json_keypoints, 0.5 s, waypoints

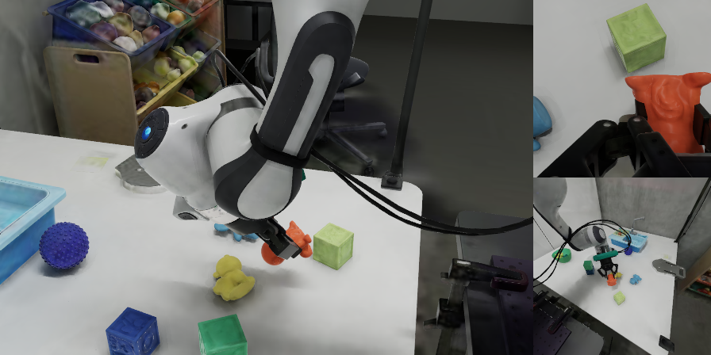R 474 -171 92, -41 -49 -77, -67 74 -11, 39. Camera 333 551 644, 21 -84 -50, -97 -24 0
{"arm": {"points": [523.8, -112.2, 183.7, 493.8, -192.8, 95.1, 454.7, -149.6, 88.4]}}

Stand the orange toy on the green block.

{"arm": {"points": [512.4, -98.6, 278.2, 484.0, -160.1, 178.6, 469.0, -146.9, 176.8]}}
